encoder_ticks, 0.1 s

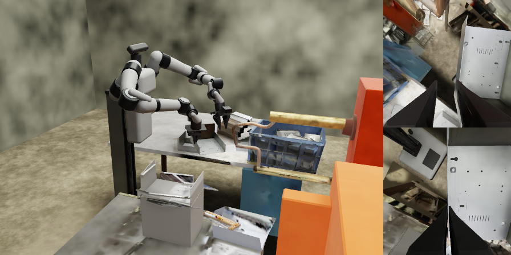R joints -51 56 -64 -124 -14 21 -74, 360 -76 246, -11 17 -98, 83 56 0, 2. L joints -57 35 -52 -103 65 71 1, 477 53 300, 24 -27 -93, -77 -64 -2, 33. Camera 928 -1647 938, -33 88 -34, 94 35 0
1469,2688,1321,634,1894,2284,1208,2,1405,2448,1455,880,2783,2855,2057,33

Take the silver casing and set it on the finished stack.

1472,2768,1334,622,1924,2250,1230,0,1436,2498,1477,862,2839,2824,2141,34
